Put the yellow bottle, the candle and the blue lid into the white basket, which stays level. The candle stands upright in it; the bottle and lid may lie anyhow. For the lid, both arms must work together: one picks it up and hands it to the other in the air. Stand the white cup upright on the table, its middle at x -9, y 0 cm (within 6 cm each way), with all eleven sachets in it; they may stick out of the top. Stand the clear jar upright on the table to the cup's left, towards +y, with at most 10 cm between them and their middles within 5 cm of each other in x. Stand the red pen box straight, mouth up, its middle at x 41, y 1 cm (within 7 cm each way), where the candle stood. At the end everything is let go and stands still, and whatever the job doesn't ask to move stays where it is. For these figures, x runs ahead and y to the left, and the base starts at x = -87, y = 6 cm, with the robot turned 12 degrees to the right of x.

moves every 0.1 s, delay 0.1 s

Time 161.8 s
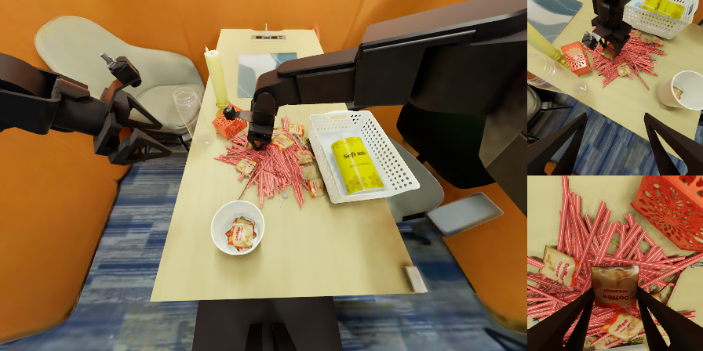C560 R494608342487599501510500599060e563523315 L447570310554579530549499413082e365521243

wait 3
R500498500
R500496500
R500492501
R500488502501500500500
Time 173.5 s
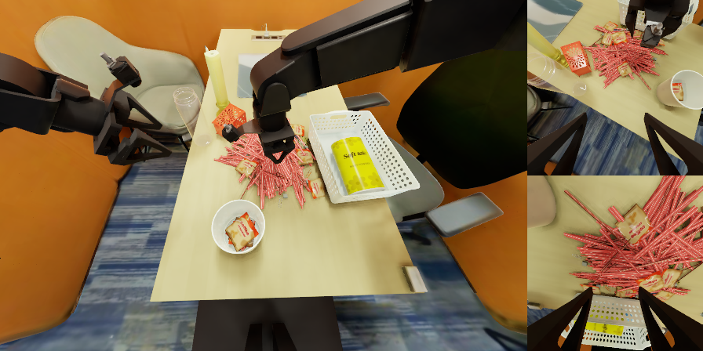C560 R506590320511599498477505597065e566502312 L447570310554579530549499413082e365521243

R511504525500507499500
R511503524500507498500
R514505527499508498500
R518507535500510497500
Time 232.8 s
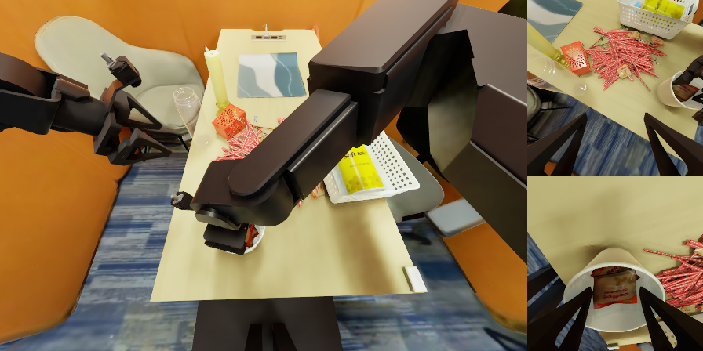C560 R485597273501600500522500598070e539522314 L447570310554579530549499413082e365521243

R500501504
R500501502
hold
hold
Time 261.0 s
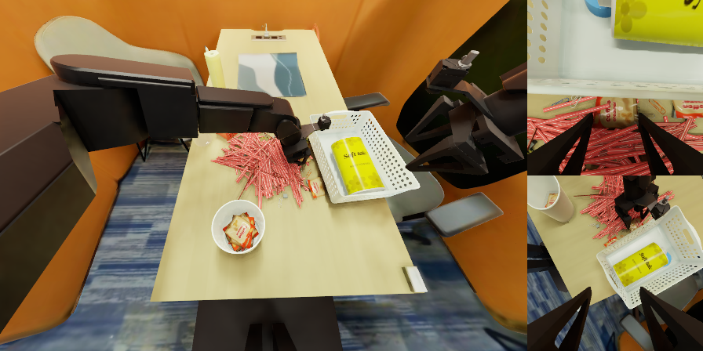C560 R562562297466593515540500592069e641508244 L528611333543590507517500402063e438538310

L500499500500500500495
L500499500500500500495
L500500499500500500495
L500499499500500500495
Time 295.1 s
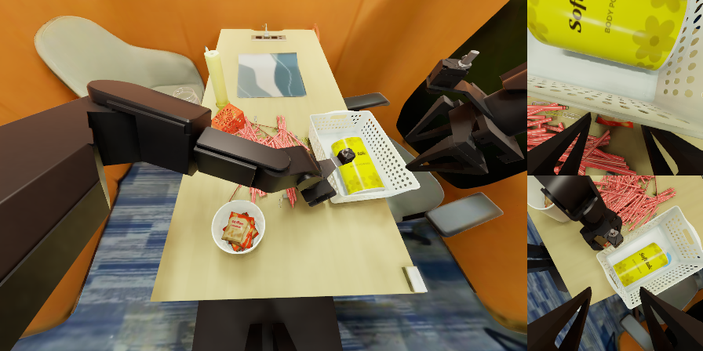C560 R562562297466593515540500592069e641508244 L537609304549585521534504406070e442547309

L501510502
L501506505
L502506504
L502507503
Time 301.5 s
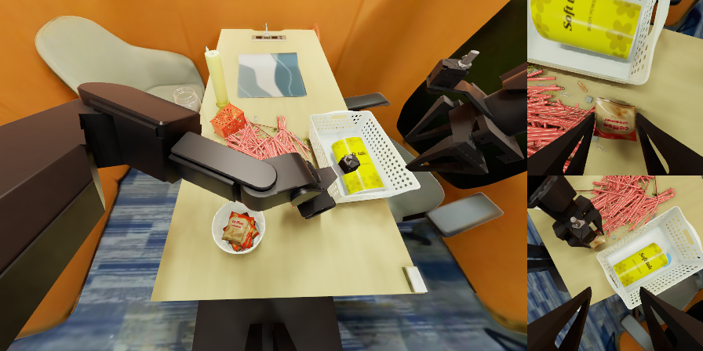C560 R562562297466593515540500592069e641508244 L531600293548585520535503406059e439546309

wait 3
L496496498500502502500
L492492497500504503500
L486486494500506504500
L481483491499507506500
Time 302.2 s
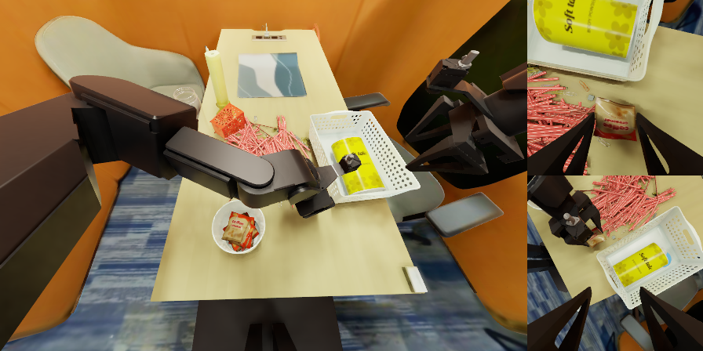C560 R562562297466593515540500592069e641508244 L528597292546587519530505405059e436542309

L476477488499511507500
L473473487500513508500
L470475488501513509500
L472480485500514510500
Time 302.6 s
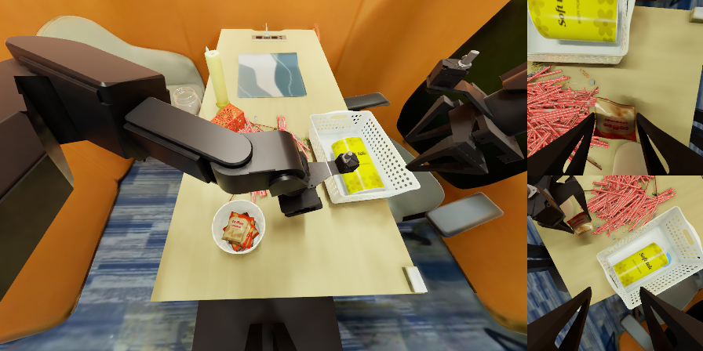C560 R562562297466593515540500592069e641508244 L519589288539591513515507401059e431532310

L473486485499515510500e483478496
L473490487500514510500e483481495
L472496488499512510500
L472499486499514510500
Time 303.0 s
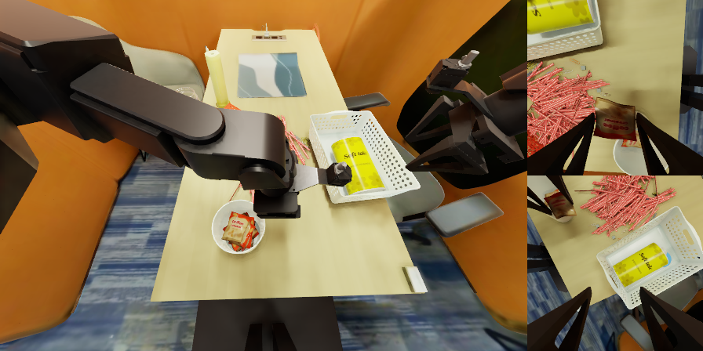C560 R562562297466593515540500592069e641508244 L508583283528596506493508401059e424522308

L470503486499514511500
L469504485499513512500
L472503486499512511500e499476497
L476503487499511509500e502476498
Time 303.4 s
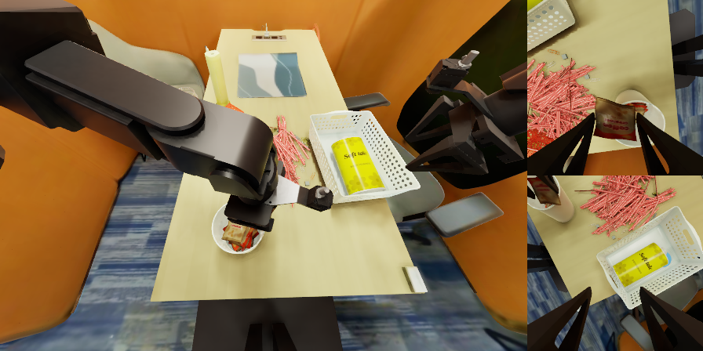C560 R562562297466593515540500592069e641508244 L496584277514599501469506405059e421514306

L479502491500509508500
L487503493498504505500
L489502494498503504500
L489502494498504505500e505486499
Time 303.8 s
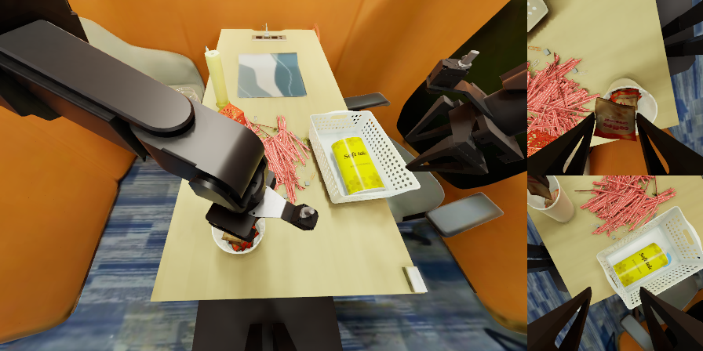C560 R562562297466593515540500592069e641508244 L491584275507600501460504408059e421508306

L489502494499504505500e507484499
L490502494500504505500
L493502492498504503500
L493502493498504503500
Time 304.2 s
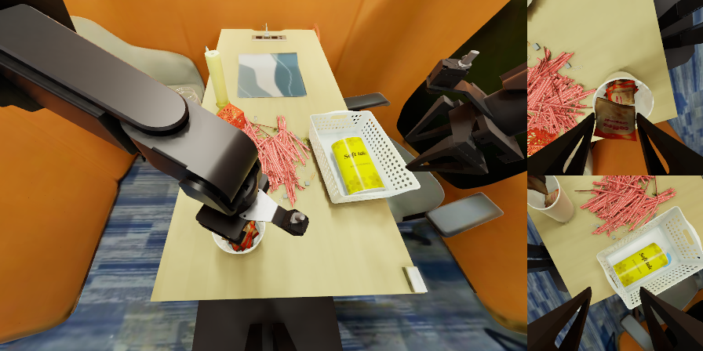C560 R562562297466593515540500592069e641508244 L488584273503600500456502410059e421504305

L493502495499504504500
L493502494499504504500
L496502495499502502500
L498501496e506495501
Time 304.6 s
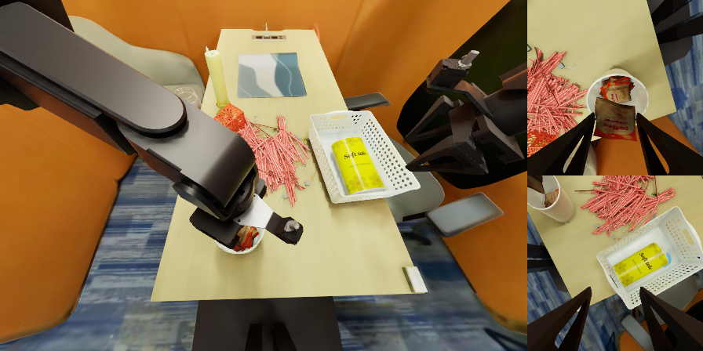C560 R562562297466593515540500592069e641508244 L486584272501600500453500412059e421503305

L499502497e507495501
L499501498
L499502497
L499502497
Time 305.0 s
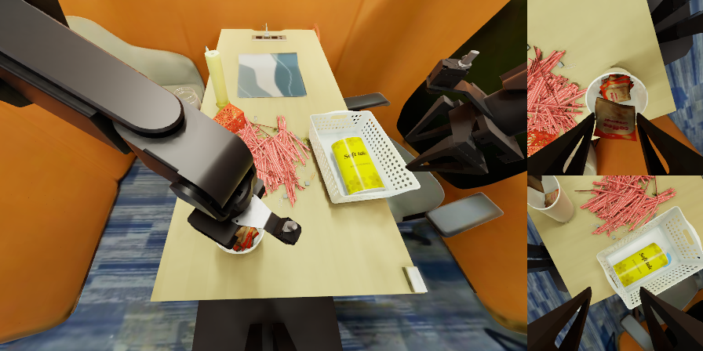C560 R562562297466593515540500592069e641508244 L485584273500600500453501412059e422502305

L500502497
L501501497
L501501498
L500500498
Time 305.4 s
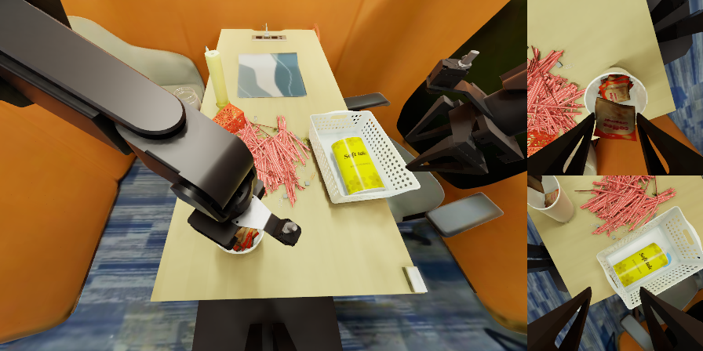C560 R562562297466593515540500592069e641508244 L485584272500600500453500412059e422502305

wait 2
L502503500
L503506501
L504507503
L505508505
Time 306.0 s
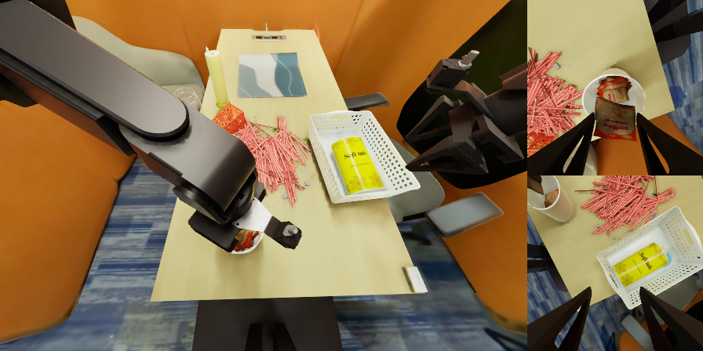C560 R562562297466593515540500592069e641508244 L485585271499600499452499412059e423503306

L504509505
L503509504
L502508503
L502508503
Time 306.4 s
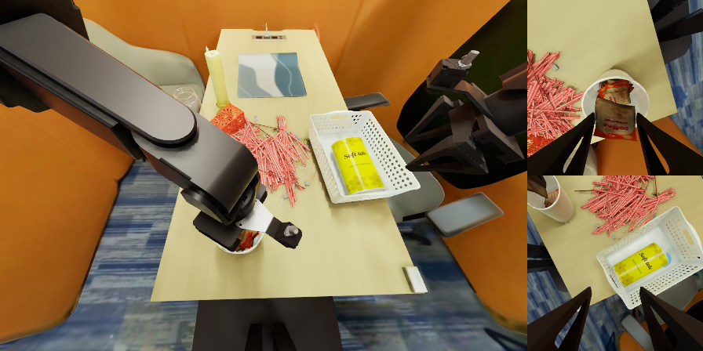C560 R562562297466593515540500592069e641508244 L486587272499600499452499412059e424504306

L502508503
L502508503
L502507503e499513502
L502507504e498514502
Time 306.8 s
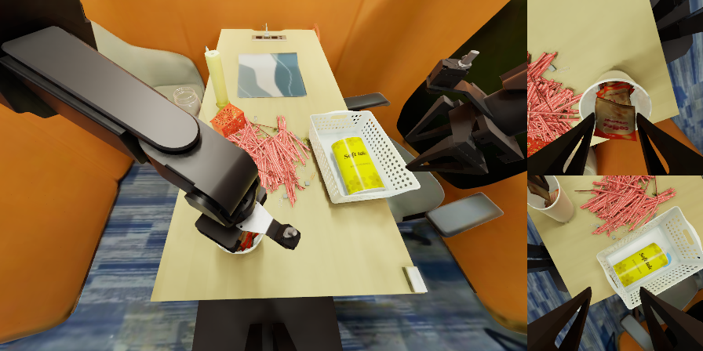C560 R562562297466593515540500592069e641508244 L486589272499600499452499412059e425506307

L503506503
L503504506
L502503506
L502504505
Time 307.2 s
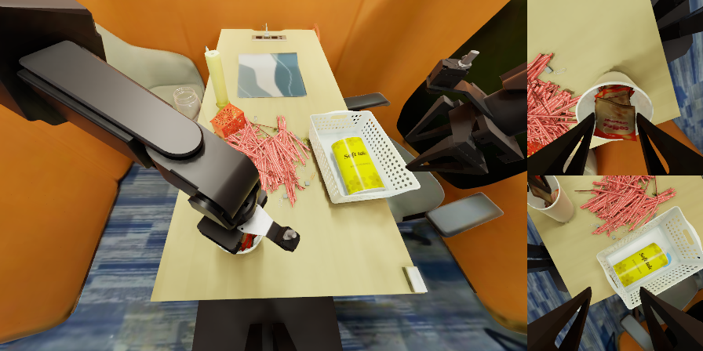C560 R562562297466593515540500592069e641508244 L486591272499600499452498412059e425509307

L502503504501499500514
L502502504
L502502504
L502502504501499499492e497506500
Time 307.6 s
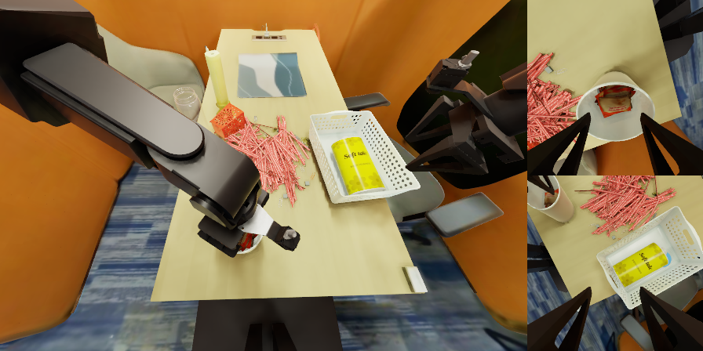C560 R562562297466593515540500592069e641508244 L486591272499600499452499412071e425510307

L502502503501499499491
L501501502500499499495
L501499504
L501499503
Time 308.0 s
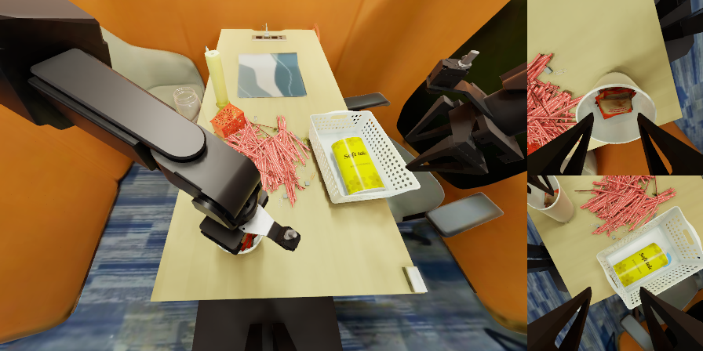C560 R562562297466593515540500592069e641508244 L487592272499600499452499412062e425511308

hold
hold
hold
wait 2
R495499505500500501532 L499496503
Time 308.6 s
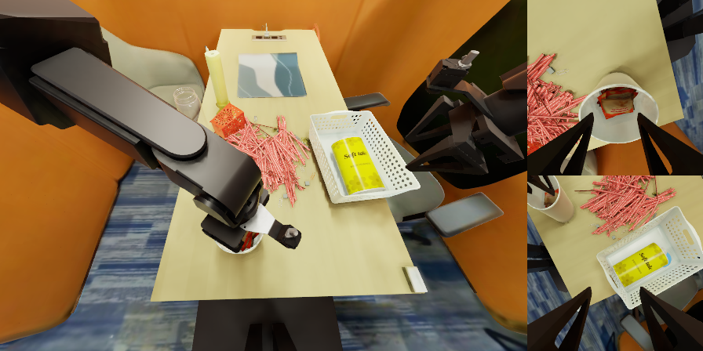C560 R562562297466593515540500592069e641507244 L487592272499600500452499412062e425511308

R489498510501501502532 L499493505
R479497519501501503519 L499484506
R473496524502500504500 L498478506
R482497517 L499482506
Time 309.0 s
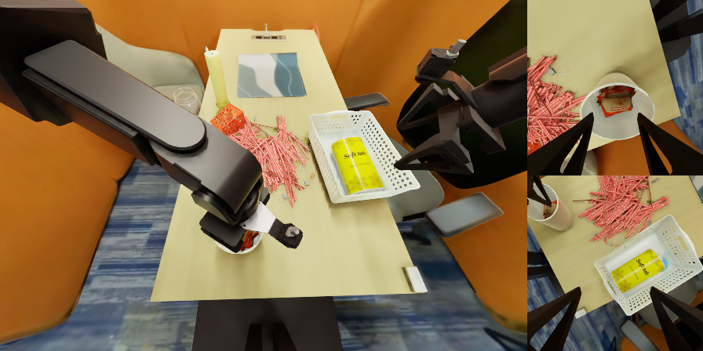C560 R555560303462591518542499591099e639506251 L487588273499600499452498412062e423509307

R483499516501500502500 L496491504501498499500
R479499521501502504500 L493496502500497499500
R471498526501500504500 L492495503500496498500
R480500516 L494495501
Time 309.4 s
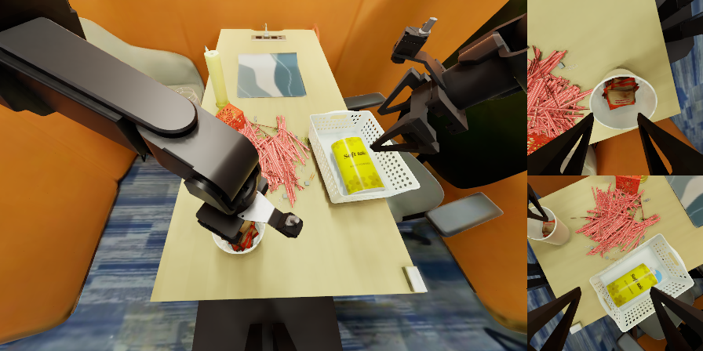C560 R547559311458588521542498591099e635504261 L486586275501600499455500411062e420506305

R482500517500501503500e490505523 L492494504500497498500e485491492
R478499521501502504500e488507526 L491493506500495496500e478492489
R471499526501501505500 L487493510501493496500
R479499517 L490495505500496497500
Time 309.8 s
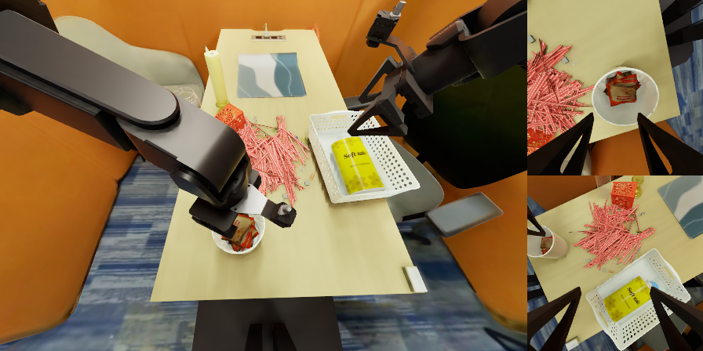C560 R538557318454586524544498590099e630505271 L484585277506600499461502408062e413505302

R482500518500501502500 L489494507501494496500
R478500522501502504500 L487492510501492494500
R470499526501501505500 L482491514501490493500
R480501516 L488492510501493496500
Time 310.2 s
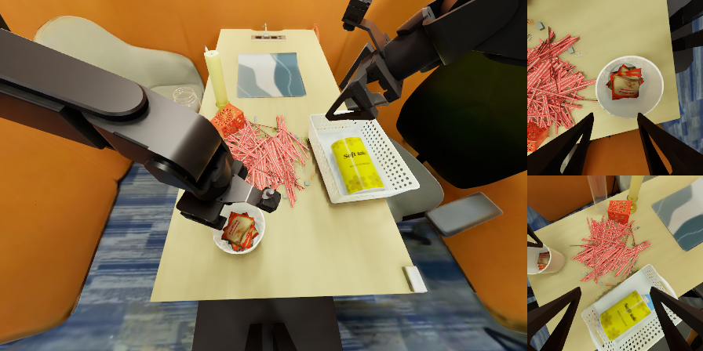C560 R531556325452583526545498589099e625504278 L480584280512599499468503405062e404505297

R481500518500501503500 L489493511501493496500e474503482
R477499522501502504500 L489492512501492494500e471504478
R471499527501502504500e478512527 L484492516500488492500
R480501516e486512518 L488497510499492496500
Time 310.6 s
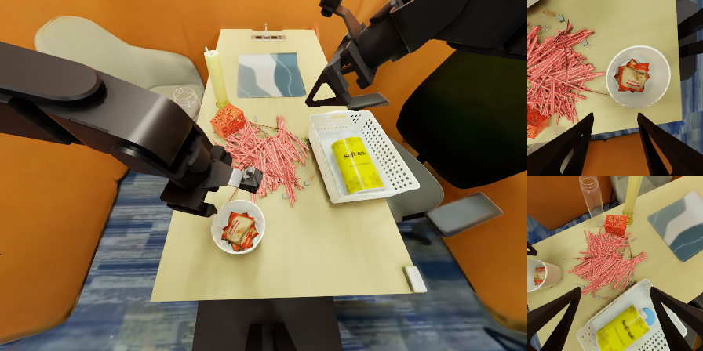C560 R523554333448580529547498588099e618505286 L476581284519598503478507403062e394505288

R481502517501501504500 L489497511500492496500
R477499522502502504500 L488495512500491494500
R471498528502502504500 L482494516500488493500
R479500517 L488495512500491496500
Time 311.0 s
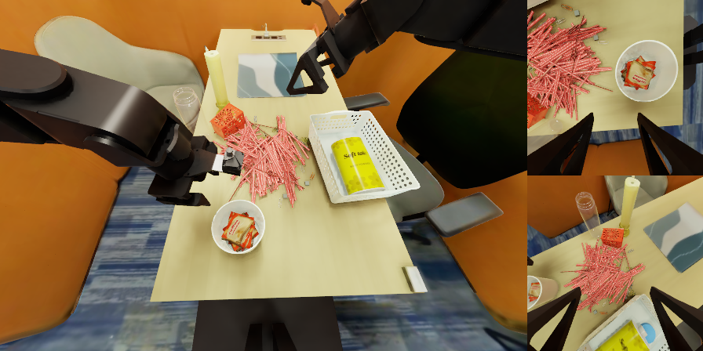C560 R512553342445577533548498588099e611507293 L470579288528596505491508401062e385506279

R481501518500501503500 L489495512500492496500
R478500523501502504500 L488493513500491494500
R472500528501502505500 L482493517500488493500
R479502517501501503500e483512514 L488495511499492495500
